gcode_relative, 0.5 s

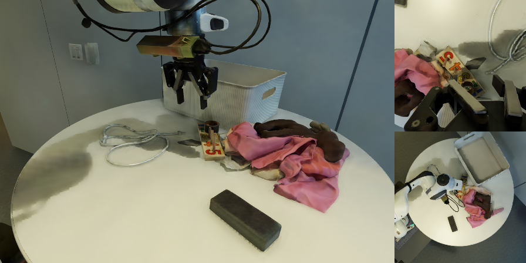R 484 -122 135, 12 -4 -99, 16 99 -2, 66. Camera -55 -354 343, 83 33 -44, 38 -92 3

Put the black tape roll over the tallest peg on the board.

G91 G1 X52.9 Y-8.1 Z-44.0 A-0.1 B-1.0 C0.0 S66.2
